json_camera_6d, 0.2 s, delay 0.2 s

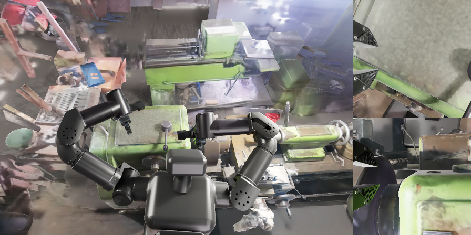R 130 179 1222, 1 49 87, -6 -87 49, 30. L -296 78 1193, -3 57 82, 48 73 -48, 39. Camera 1154, 2 -56 -83
{"right": {"position": [0.130, 0.179, 1.222], "rotation": [-0.998, 0.059, -0.026, -0.064, -0.870, 0.489], "gripper": 0.030}, "left": {"position": [-0.296, 0.078, 1.193], "rotation": [0.875, -0.385, 0.292, 0.483, 0.729, -0.485], "gripper": 0.039}}

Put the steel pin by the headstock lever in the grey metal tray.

{"right": {"position": [0.087, 0.129, 1.223], "rotation": [-0.998, 0.055, -0.041, -0.068, -0.857, 0.511], "gripper": 0.030}, "left": {"position": [-0.296, 0.078, 1.193], "rotation": [0.876, -0.384, 0.291, 0.482, 0.730, -0.484], "gripper": 0.040}}
